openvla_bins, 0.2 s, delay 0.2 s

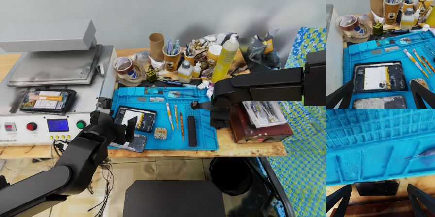R 229 39 605, 22 53 82, 20 -85 49, 90. L -131 26 476, 26 -44 86, 96 23 -18, 85. Base. Camera 561, -4 -51 -86

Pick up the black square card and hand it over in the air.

128 128 128 128 128 127 200 128 128 128 128 128 128 220 128 128 128
